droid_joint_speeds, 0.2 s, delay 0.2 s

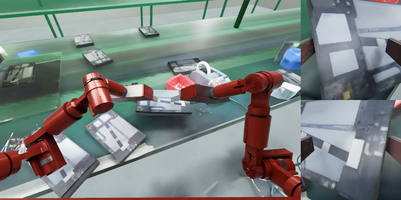R joints 144 -94 -93 -93 23 109 13, 559 -148 115, 52 42 -74, 22 -91 -36, 94. L joints -132 -100 148 -99 -14 89 -60, 569 18 110, 51 -44 -74, -27 -90 35, 94. Torso joints 528. Base. Head 0 45. Camera 108 0 569, 71 -1 -71, 0 -100 0

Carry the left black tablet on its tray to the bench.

[-0.16, 0.03, -0.02, -0.02, 0.01, -0.15, -0.03, 0.00, 0.10, 0.04, 0.05, 0.03, 0.08, -0.12, 0.01, 0.00, 0.000, 0.000, 0.000, 0.00, 0.00, 0.00]
